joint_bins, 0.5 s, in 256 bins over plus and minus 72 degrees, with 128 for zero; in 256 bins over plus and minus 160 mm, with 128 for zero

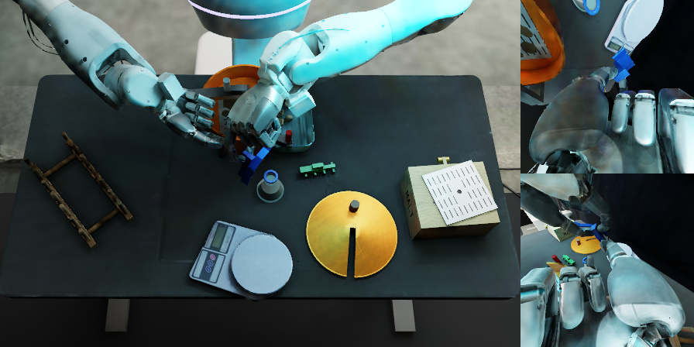R joints 93 -60 -17 106 79 -32 -25, 439 -62 213, 54 84 1, 55 -36 75, 29, tips -47 -77 199, -44 -115 199, -24 -78 97, -3 -79 92, 16 -86 82. L joints 76 -38 6 109 -131 23 -23, 477 -16 220, 48 -5 -88, 73 -53 43, 10, tips -41 88 191, -41 106 190, -24 80 99, -4 81 93, 15 86 83. Camera 988 7 1223, -43 1 -91, 2 100 0

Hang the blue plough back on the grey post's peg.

127 140 137 118 198 101 160 85 128 128 128 128 128 128 128 128 128 128 128 128 128 128 128 130 128 126 128 130 127 127 0 128 128 128 128 128 128 128 128 128 128 128 128 128 128 128
